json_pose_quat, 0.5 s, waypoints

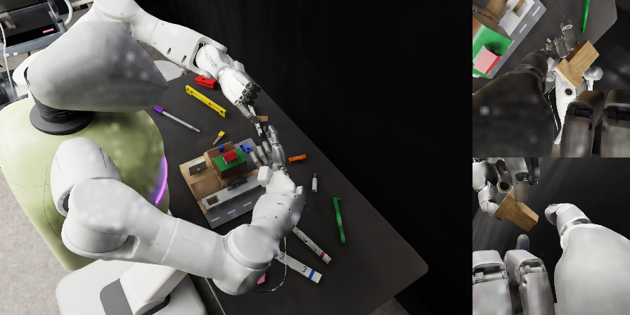R 503 -41 243, 7 74 67, -9 -66 74, 36, tips -43 -70 201, -40 -113 200, -20 -74 103, 1 -77 96, 20 -84 87. L 486 5 260, 42 -54 -73, -4 -81 58, 33, tips -46 72 200, -44 115 200, -20 74 102, 0 76 96, 18 82 86. Camera 68 -598 1023, 30 52 -80, 86 -50 0
{"right": {"position": [0.503, -0.041, 0.243], "rotation": [0.056, 0.013, 0.407, 0.912], "gripper": 0.036, "thumb": [-0.043, -0.070, 0.201], "index": [-0.040, -0.113, 0.200], "middle": [-0.020, -0.074, 0.103], "ring": [0.001, -0.077, 0.096], "little": [0.020, -0.084, 0.087]}, "left": {"position": [0.486, 0.005, 0.260], "rotation": [0.304, 0.928, 0.047, 0.212], "gripper": 0.033, "thumb": [-0.046, 0.072, 0.200], "index": [-0.044, 0.115, 0.200], "middle": [-0.020, 0.074, 0.102], "ring": [0.000, 0.076, 0.096], "little": [0.018, 0.082, 0.086]}}

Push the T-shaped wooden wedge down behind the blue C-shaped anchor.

{"right": {"position": [0.503, -0.043, 0.245], "rotation": [0.057, 0.013, 0.408, 0.911], "gripper": 0.039, "thumb": [-0.043, -0.071, 0.201], "index": [-0.040, -0.113, 0.199]}, "left": {"position": [0.548, 0.041, 0.224], "rotation": [0.301, 0.899, 0.306, 0.092], "gripper": 0.000}}
